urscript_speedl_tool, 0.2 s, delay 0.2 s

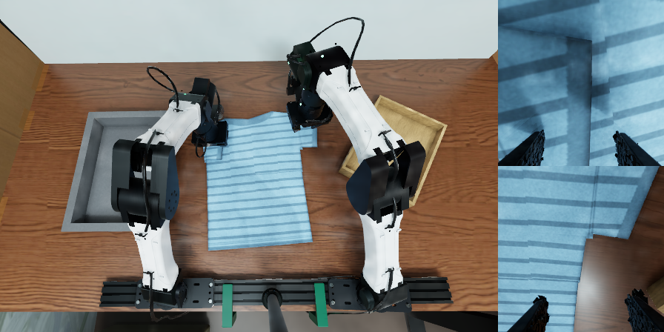R 133 670 360, 1 100 -1, 98 -1 20, 43. L -115 772 364, 18 98 7, 98 -17 -6, 40. Camera 799, -3 94 35, 100 3 0

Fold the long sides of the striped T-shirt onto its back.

speedl(in_tool([0.000, 0.000, 0.000, 0.00, 0.00, 0.00]), a=5) # right
rq_move(128) # right
speedl(in_tool([0.003, -0.002, -0.002, 0.02, -0.01, 0.00]), a=5) # left
rq_move(255) # left
